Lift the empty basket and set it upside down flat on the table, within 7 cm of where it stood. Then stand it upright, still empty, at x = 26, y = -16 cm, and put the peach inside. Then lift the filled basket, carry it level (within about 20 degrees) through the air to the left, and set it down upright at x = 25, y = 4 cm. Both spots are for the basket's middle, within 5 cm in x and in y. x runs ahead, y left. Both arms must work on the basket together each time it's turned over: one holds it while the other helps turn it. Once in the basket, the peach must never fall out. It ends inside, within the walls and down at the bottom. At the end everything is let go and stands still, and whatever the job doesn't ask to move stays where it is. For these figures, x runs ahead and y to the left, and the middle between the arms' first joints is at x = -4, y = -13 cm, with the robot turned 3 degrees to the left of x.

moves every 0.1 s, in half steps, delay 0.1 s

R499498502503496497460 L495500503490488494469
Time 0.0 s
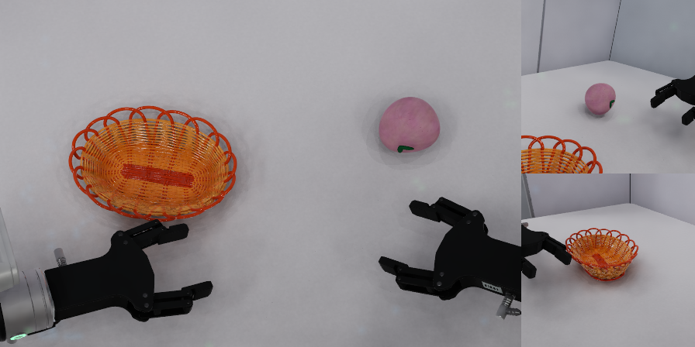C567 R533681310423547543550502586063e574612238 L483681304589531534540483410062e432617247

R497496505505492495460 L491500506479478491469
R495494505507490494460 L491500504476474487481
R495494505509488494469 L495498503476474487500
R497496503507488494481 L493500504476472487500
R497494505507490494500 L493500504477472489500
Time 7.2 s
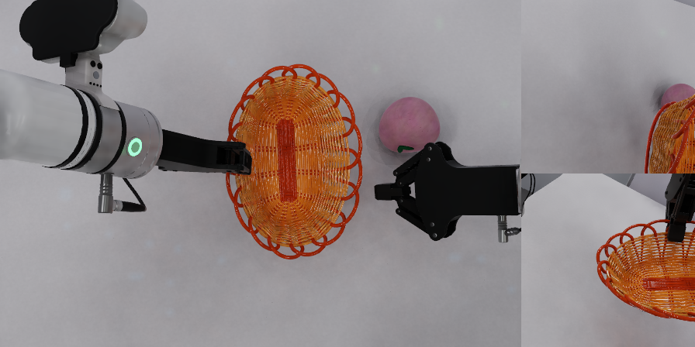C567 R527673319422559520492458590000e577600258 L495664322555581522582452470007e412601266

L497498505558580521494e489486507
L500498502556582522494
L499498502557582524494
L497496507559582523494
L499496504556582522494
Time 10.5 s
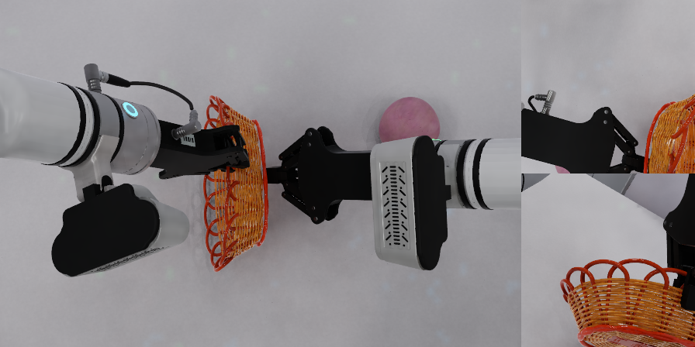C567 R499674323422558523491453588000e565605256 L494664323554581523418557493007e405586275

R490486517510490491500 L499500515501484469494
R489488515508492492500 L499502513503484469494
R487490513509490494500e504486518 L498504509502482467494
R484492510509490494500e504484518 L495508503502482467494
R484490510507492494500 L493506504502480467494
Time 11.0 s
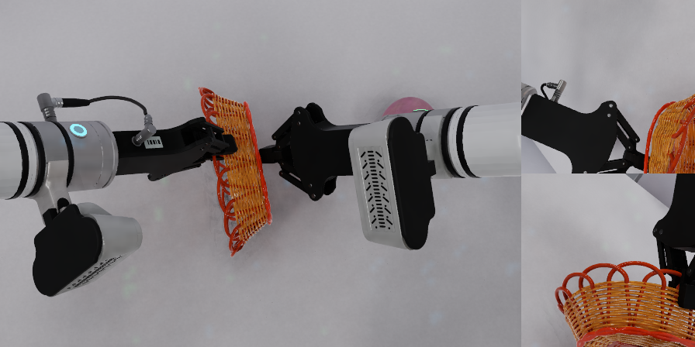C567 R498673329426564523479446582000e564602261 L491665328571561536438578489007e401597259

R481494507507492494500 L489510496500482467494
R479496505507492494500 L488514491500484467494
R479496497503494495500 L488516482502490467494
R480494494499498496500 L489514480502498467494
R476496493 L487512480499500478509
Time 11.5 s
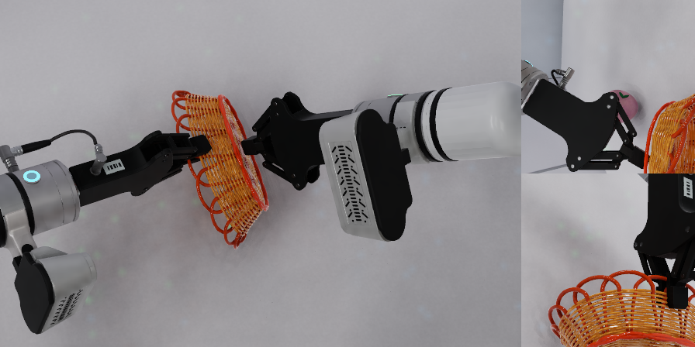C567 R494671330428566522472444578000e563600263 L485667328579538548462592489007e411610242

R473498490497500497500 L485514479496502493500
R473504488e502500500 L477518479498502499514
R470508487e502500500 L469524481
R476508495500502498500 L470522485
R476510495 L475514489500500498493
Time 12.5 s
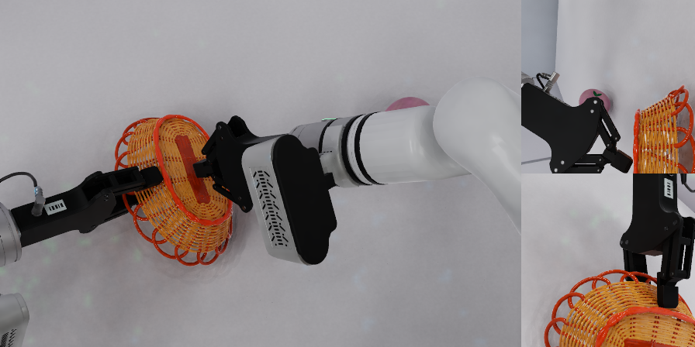C567 R482677325431570521471447580000e558602261 L471677322578540548462591486034e411611242

R485516497501502498500 L481530490497502505514
R486516495 L490528494499502502519
R482516494502502500500 L495530497497500503512
R486514495 L481516488495500512507
R488510495502502500500 L460506481492500520500
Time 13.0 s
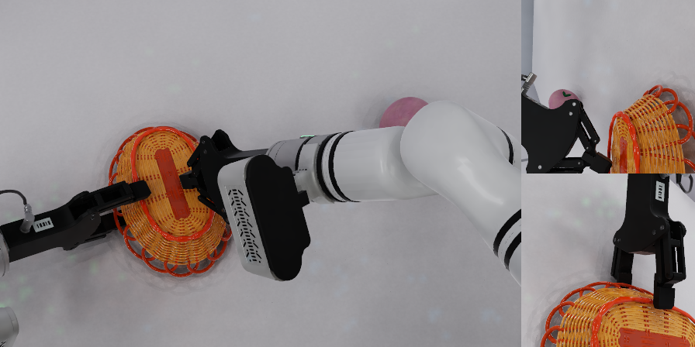C567 R478681324433570523471446579000e556602262 L466685320576547546456588484061e411610244

R492510494e507498503 L448508479490500529500
R492510494e506494507 L453510482489500531500
R503488503 L467502491489506523500
R512472505 L477498497487512515500e476476530
R536480520507502496500 L487494505490512511500e486482538
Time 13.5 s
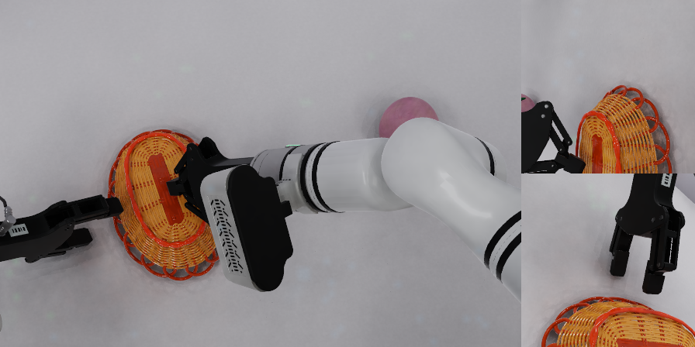C567 R475681323433570524472446580000e557602262 L457687316565566538438575476061e401604239

R554498530513504493500 L497494503492510508500
R556506530511506493500 L496496501491508506500
R540502523507504496500e527494502 L497494503495508503500
R524514515e512494505 L498498499495506503500
R513518511502502500500 L500498498495504503500
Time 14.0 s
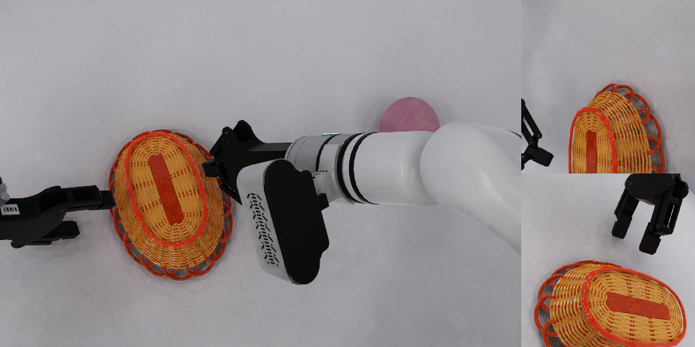C567 R485680328436571530471442576000e564602261 L455686317563572529432569475061e398600246

R507520504 L500498498495504503500
R500516500500502502500 L500498498494504501500
R500512502 L500498498
R500512500 L500498500496502501500
R502512501502502500500 L500498500496504501500
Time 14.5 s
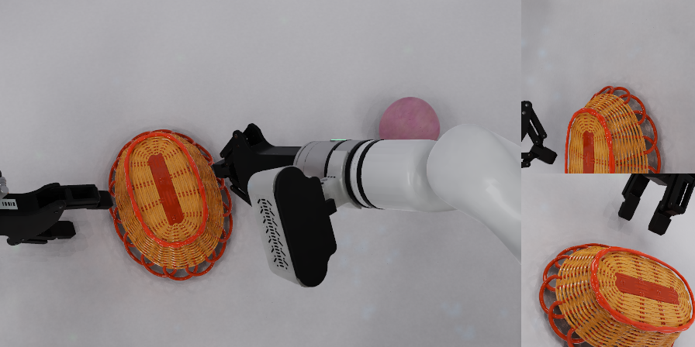C567 R487684329436570532472441576000e562602261 L454686317562574526430567475061e397598249

R500510502e499496504
R502512500e497494507 L500500498497502503500
R506504507
R505500505
hold
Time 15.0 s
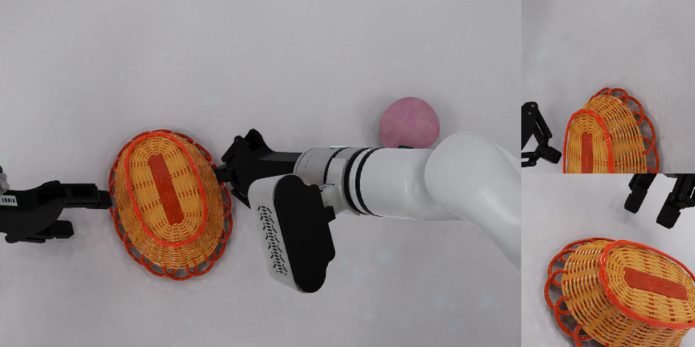C567 R487687329437570533473440575000e561602261 L454685317561576523429566474061e397597251

hold
hold
hold
hold
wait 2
R498500499 L507508503500500500472
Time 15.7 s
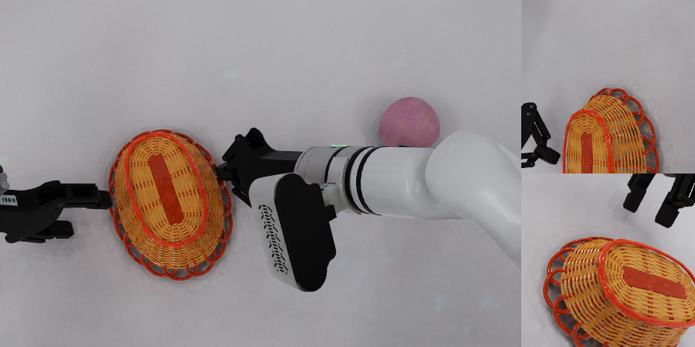C567 R487687330437570533473440575000e561602261 L454685316561576523429565474061e398597251

R496500499 L515518505500500500472
R496500499 L522522505500500498483
R495502497 L522522505
R482500492 L527512508
R471500488 L534502513
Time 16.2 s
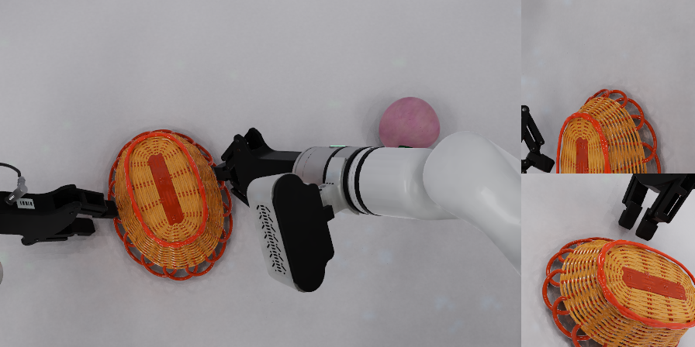C567 R487687329437570533473440575000e561602261 L457690317561576522429565474034e401600253

R475496489 L527494510505500495500
R486494495 L518492508505500488500
R495492495e512490509 L519488504507498476512
R501492496e519488510 L521482503511500467512
R507490504502500500500 L527478500507498468514
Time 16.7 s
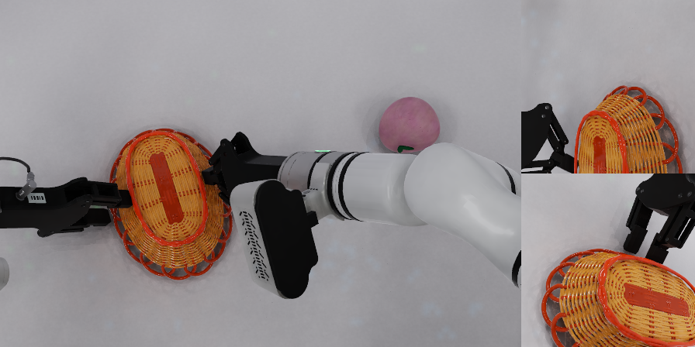C567 R484686328437570533473440575000e562601262 L461689320569568526436574479041e405603254

R510490508 L534472504505498470508
R512496509 L533468509507500476500
R514500507502500501500 L533468509504500481500
R514504509 L529464510507500484495
R515504511502502500500 L525462509505500485495
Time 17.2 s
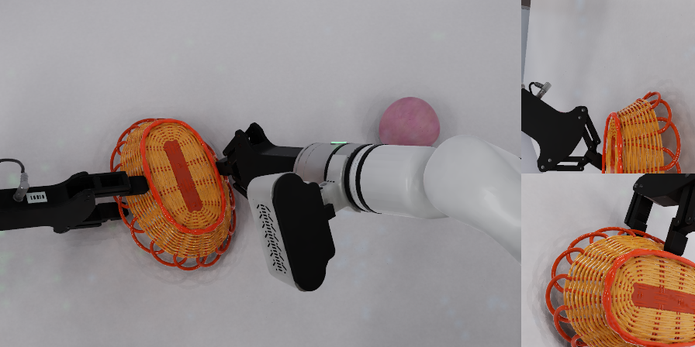C567 R488685331438570535472438573000e564600262 L466682321581550530453586483050e411605259

R514506509 L533454511506500482490
R516504507504502499500 L545450516506500482493
R514504505 L540458513505500485500
R512506505502502500500 L531474511504500491489
R512508509504504499500 L534480513503500495489
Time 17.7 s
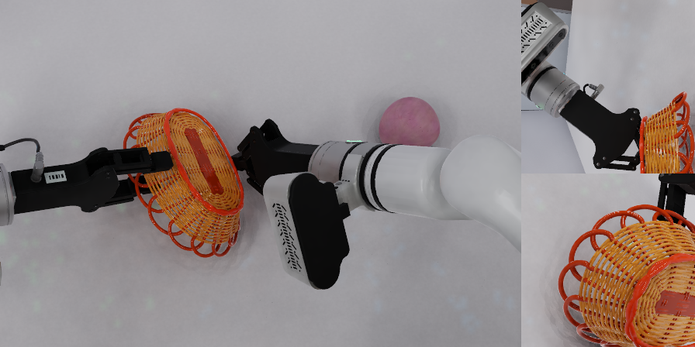C567 R492686333439569538473437572000e565601261 L475672324587538531464593487039e413606259

R510510506504504499500e504500499 L534486513501498498482
R505508503504504499500e502500500 L527496508500498500488
R507508511506504499500 L524500507500500500483
R509512510508504498500 L527498510500500500489
R503512503 L534490513498500500485
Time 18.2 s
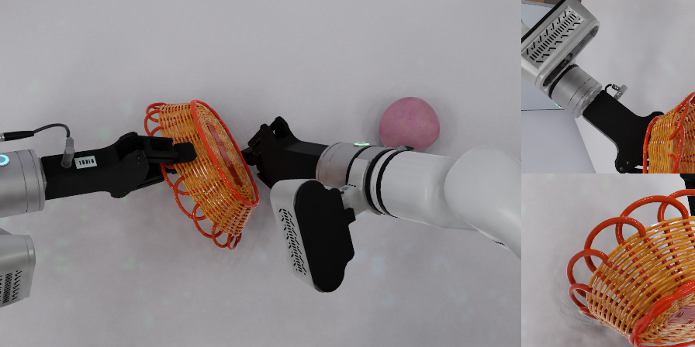C567 R494688335441568543474433570000e565602260 L482669327588536532466593488012e414607258

R499510502502502501500 L538484512499500502491
R501500494503498505500 L536484504496500517493
R499492480502496510500 L534484494491500531493e461490476
R502486458503492512500 L533480476494500534493e454478486
R509484440503490514500 L535482459496502534493
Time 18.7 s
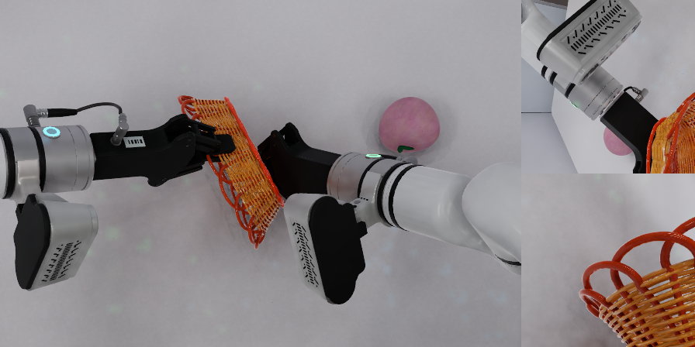C567 R497689334439565546475430567000e566605256 L493665327581551529453586480007e410606255

R503490452500492510500 L519490469499502521493
R505492452500496508500e538506468 L518490473503502520493
R509492440502494510500e543508455 L529492456495500524493
R513494441500496510500 L533484455499506523493
R510496440502496510500 L531490458498504525493
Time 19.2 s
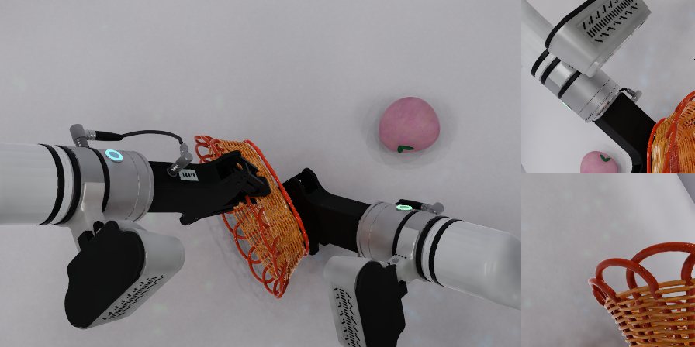C567 R500687321431559543476426563000e576608245 L500663314568569524436572474007e404599260

R513500433504492509500 L538498450494504528493
R511502450500496508500 L536496463496506519493
R533500476 L520494487501504506493
R556498487 L506496499
R575502488
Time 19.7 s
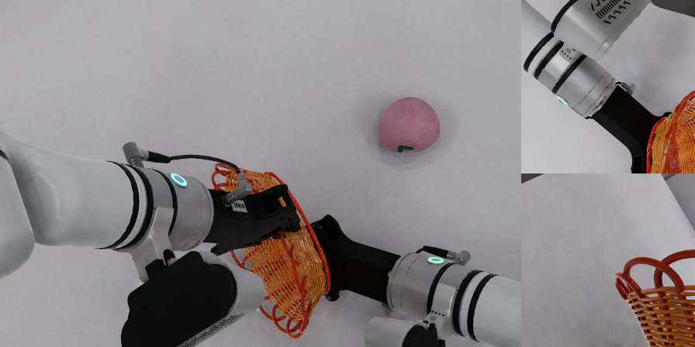C567 R505686309426554541478423560000e581610235 L506662307556580521425560473007e411600267

R548504493
R530498505490512502540 L502500500473462490493
R524492515483524508540 L502500500448426479493
R536494520481528508540 L505500495441418477493
R535494518479528507533 L506502492439418477493
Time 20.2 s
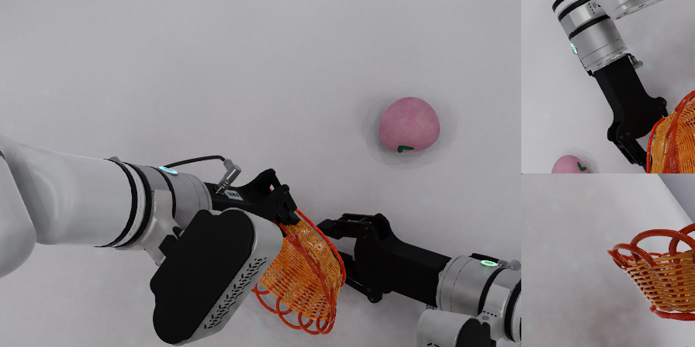C567 R516686310429555545489428569035e586608232 L505662307556580522448555435007e414604262

R536492520479528507520 L507500494441418477493e550544457
R538492520481528507509 L504500493441418477493e550538459
R538494520481528507500 L506500492439418477493
R536492520483526506500 L507500494441420477493
R536492522483526506500 L507500494441420477493
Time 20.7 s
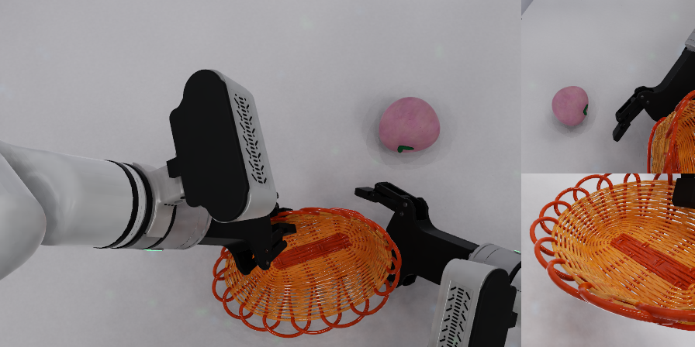C567 R524684315438559551514444582061e592604232 L505662307556580521525508404007e425613253

R536492522481528507500 L507502494439418477493e535512482
R536490522481528507500 L507500494439418477493e530508487
R537488524483526506500 L501500498442418479493
R537488526483526506500 L503500497442418479493
R537488526481526507500 L509500494441418477493
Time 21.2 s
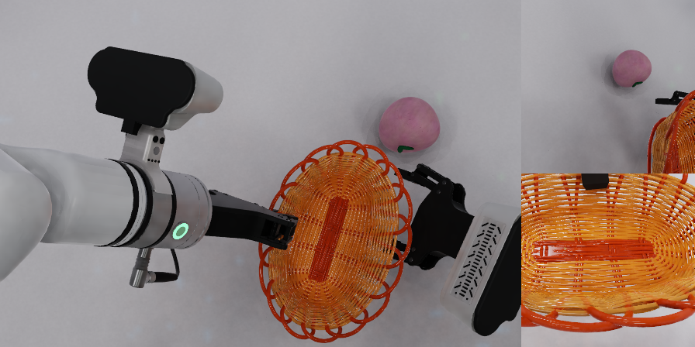C567 R532682320446565554540463584061e599596238 L505662307556580521580454462007e435617248

R537488526483526506500 L507500496468454485493e490498502
R537486526483528506500 L501500498495492497493e471496509
R535486525481528508500 L495500503
R536484529483526508500 L497498503
R533488525483524506500
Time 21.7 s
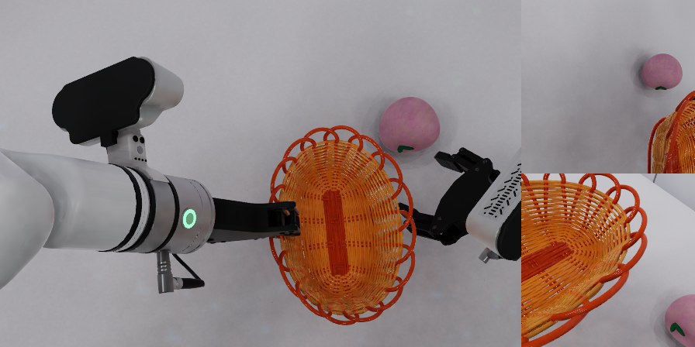C567 R541680324455571554563483575061e603584249 L506663306556580521582443495007e435617248

R525490521485520506500 Le464490521
R519488520491516504500 Le455486525
R512496509494510501500 L491500506
R510496508496508501500
R508494506495508503500 L503502497e464486523
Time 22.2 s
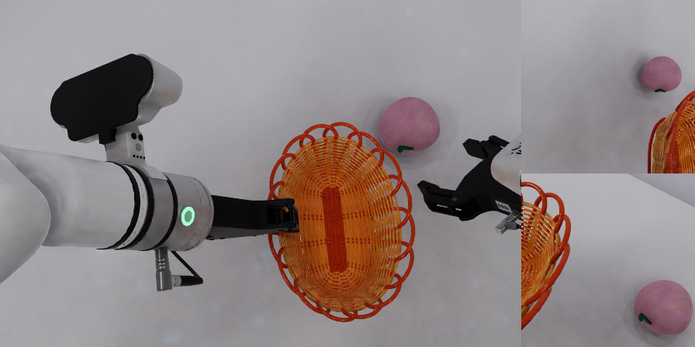C567 R547679328460575553575493566061e603576256 L506662307556580521582443495007e430616250

R511494510495510503500 L501502498e455480527
R510496508492510502500 L495502503
R511496510492508502500
R511494512495508503500
R508498506498506500500 Le469482524
